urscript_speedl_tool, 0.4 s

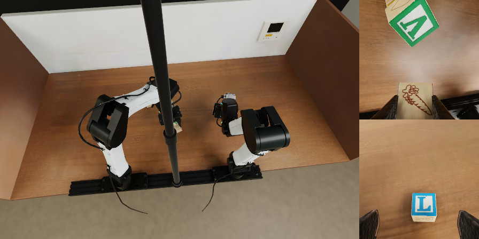R 221 792 558, 8 51 86, 99 5 -12, 69. L -24 761 419, 36 91 -19, 90 -29 31, 30. Camera 865, -1 86 51, 100 1 0

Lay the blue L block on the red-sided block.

speedl(in_tool([0.003, -0.001, 0.001, 0.01, 0.00, 0.00]), a=5) # right
rq_move(78) # right
speedl(in_tool([0.076, 0.018, -0.043, 0.06, -0.42, -0.84]), a=5) # left
rq_move(207) # left
